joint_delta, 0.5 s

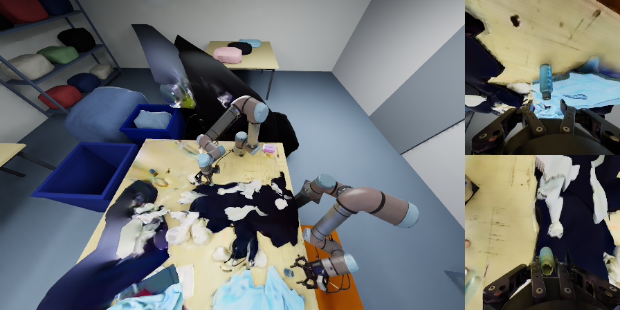R joints 81 -87 108 -112 -90 42, 506 -334 185, 0 0 -100, 77 64 0, 34. L joints 96 -56 119 -202 -127 28, 639 433 118, 67 -53 -52, 63 78 0, 66. Camera 751 66 1152, -46 -34 -82, -59 80 0

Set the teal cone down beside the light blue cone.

R716567280654502631466 L500500500500500500501
